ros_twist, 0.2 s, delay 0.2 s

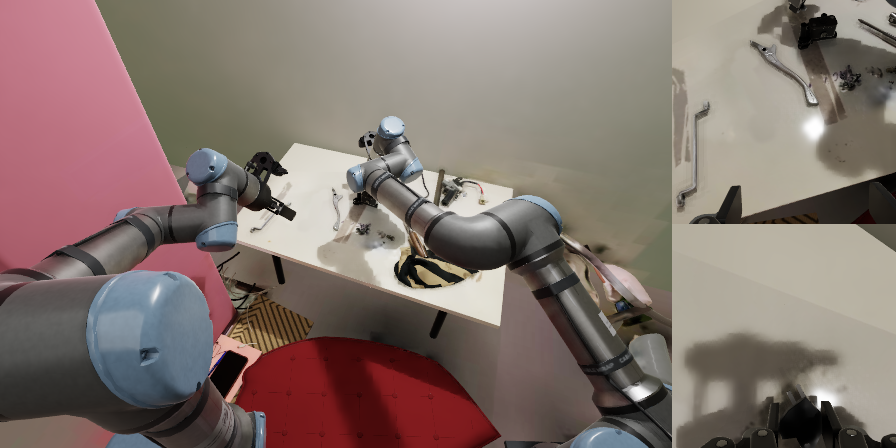R 911 -41 35, 32 14 -94, 39 -92 -1, 31. L 572 221 223, 45 -32 -84, -57 -82 0, 87. Camera -103 42 911, 67 3 -74, 3 -100 -2

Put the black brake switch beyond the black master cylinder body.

right_twist: {linear: {x: 0.001, y: 0.000, z: 0.005}, angular: {x: 0.00, y: 0.00, z: 0.00}}
right_gripper: {position: 0.042}
left_twist: {linear: {x: 0.000, y: 0.000, z: 0.000}, angular: {x: 0.00, y: 0.00, z: 0.00}}
left_gripper: {position: 0.088}
